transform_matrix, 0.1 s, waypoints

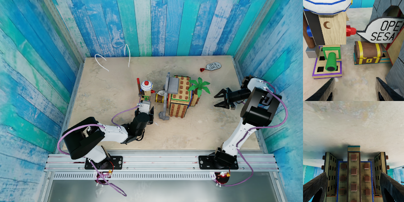R 331 -334 82, 12 71 -69, -99 16 0, 57. L 286 62 96, 89 -29 -35, -28 -96 8, 47. Camera -152 25 943, 49 2 -87, 0 -100 -2
right matrix: -0.111 -0.987 0.116 0.331 -0.682 0.161 0.714 -0.334 -0.723 0.000 -0.691 0.082; gripper: 0.057
left matrix: 0.356 -0.281 0.891 0.286 -0.027 -0.956 -0.291 0.062 0.934 0.080 -0.348 0.096; gripper: 0.047

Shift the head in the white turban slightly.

right matrix: -0.114 -0.986 0.118 0.331 -0.682 0.164 0.712 -0.334 -0.722 0.001 -0.692 0.082; gripper: 0.058
left matrix: 0.210 -0.195 0.958 0.295 -0.029 -0.981 -0.194 0.074 0.977 0.012 -0.211 0.099; gripper: 0.048
